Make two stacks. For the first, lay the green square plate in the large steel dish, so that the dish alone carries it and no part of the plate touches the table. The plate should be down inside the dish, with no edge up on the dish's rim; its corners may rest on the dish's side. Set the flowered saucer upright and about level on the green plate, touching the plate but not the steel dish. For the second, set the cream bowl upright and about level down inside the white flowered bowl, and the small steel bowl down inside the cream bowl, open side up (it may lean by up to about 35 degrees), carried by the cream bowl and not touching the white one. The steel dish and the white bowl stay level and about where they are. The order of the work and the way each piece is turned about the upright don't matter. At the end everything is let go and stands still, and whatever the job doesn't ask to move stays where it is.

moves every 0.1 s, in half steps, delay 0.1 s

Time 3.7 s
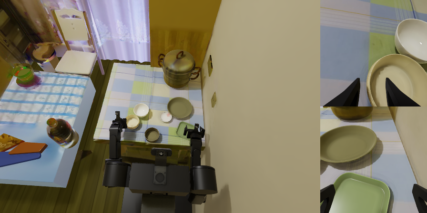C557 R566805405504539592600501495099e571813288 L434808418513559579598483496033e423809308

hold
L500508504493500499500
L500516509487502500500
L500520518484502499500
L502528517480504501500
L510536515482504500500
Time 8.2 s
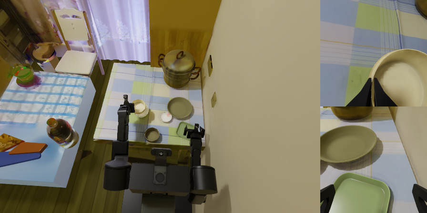C557 R566805405504539592600501495099e571813288 L448794443515563576598481496003e431802337

L516564519485502501498
L513558507489502501498
L511544503494502501498
L509542500494500501498
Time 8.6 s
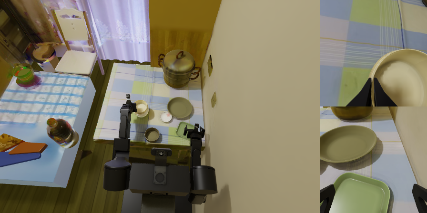C557 R566805405504539592600501495099e571813288 L450802447515567573598481496003e432800340

L508540498494500501498
L509538495494502501498
L509536495494502501498
L507532496494500501498
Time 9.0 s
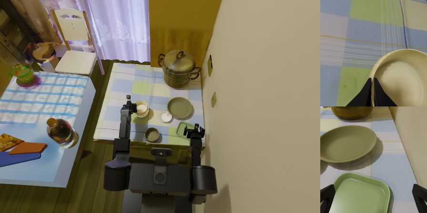C557 R566805405504539592600501495099e571813288 L451806447515567572598481496003e432801340

L507532496494500501498
L509534495494502501498
L509534495494502501498
L507528496
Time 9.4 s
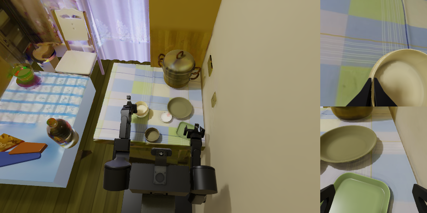C557 R566805405504539592600501495099e571813288 L451808447515568572598481496003e432801339

L507522496
L507520496
L507518496
L507518496
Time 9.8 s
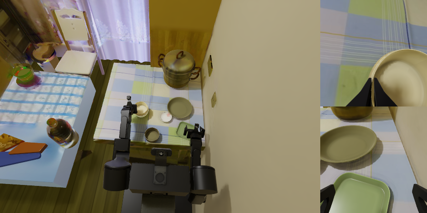C557 R566805405504539592600501495099e571813288 L451809447516568571598481496003e432801339

L505514497
L504508498
L502504499
hold
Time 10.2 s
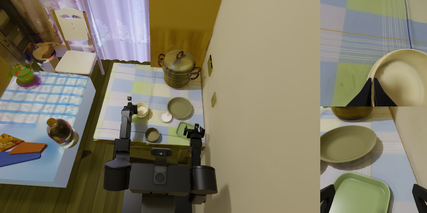C557 R566805405504539592600501495099e571813288 L451811447516570570598481496003e433801339

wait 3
L500500500500500500514
L500498500500500500513
L496480500500500500513
L493462499500500500505
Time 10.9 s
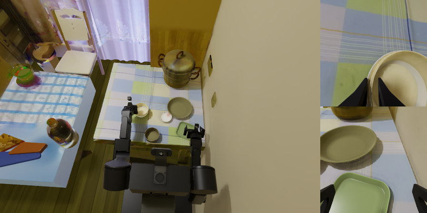C557 R566805405504539592600501495099e571813288 L452812447516570569598482496014e433801339

L500444482505500502508
L506426463511502503507
L517446446513504504507
L527484434511506503500
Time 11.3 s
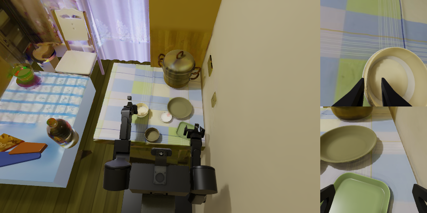C557 R566805405504539592600501495099e571813288 L453804442515570570598483495023e433802337

L535506428506506504500
L537498432509506504500
L538490433511508503500
L533492433511506503500
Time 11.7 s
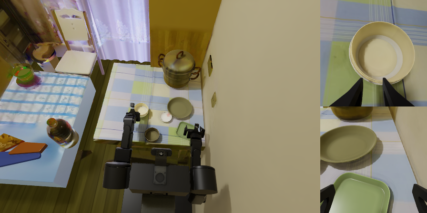C557 R566805405504539592600501495099e571813288 L459806427516568572599487490025e434808323

L532494432508506503505
L536496430508506503505
L535492433511506503500
L537496432508508503500
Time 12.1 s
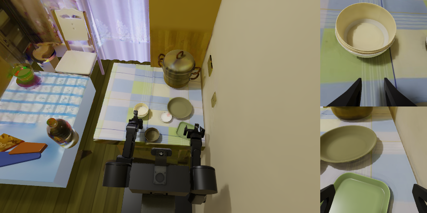C557 R566805405504539592600501495099e571813288 L465808415516565574599491487029e436812312

L534496435508506503500
L528492445507504501500
L521492462504504500500
L512488471507502501500
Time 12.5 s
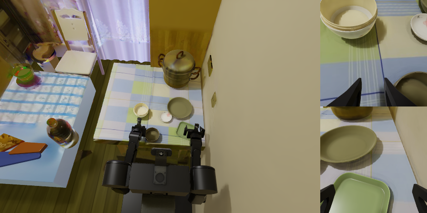C557 R566805405504539592600501495099e571813288 L471810402518564575598494482029e438813300

L511490474507502501500
L514496470
L513494477
L510488484504502500500
